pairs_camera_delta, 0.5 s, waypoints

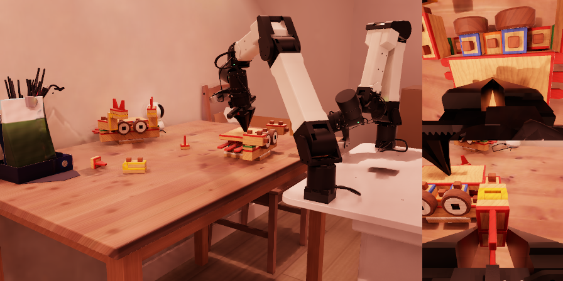R 301 -32 1349, -82 25 51, 48 -18 86, 31. L 113 -40 1338, 17 90 40, -54 43 -72, 0. Camera 334, 0 -98 -21

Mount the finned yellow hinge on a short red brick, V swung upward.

R: position x=-2 y=+0 z=-1 rotation rx=+0.0 ry=-0.2 rz=+0.0 grip=-12 | L: position x=-3 y=+15 z=-4 rotation rx=-2.4 ry=-0.7 rz=+0.8 grip=+1
